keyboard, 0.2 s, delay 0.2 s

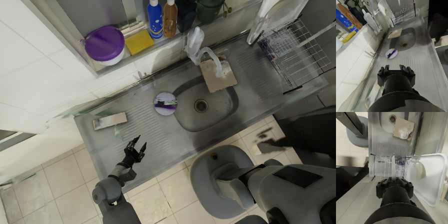R 720 693 526, 5 99 14, -53 -10 84, 16. L -117 934 45, 34 63 70, 57 45 -69, 49. Camera 1076, 1 98 20, 100 -1 0

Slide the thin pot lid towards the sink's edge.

R> f7 w1 k1 e1 x16
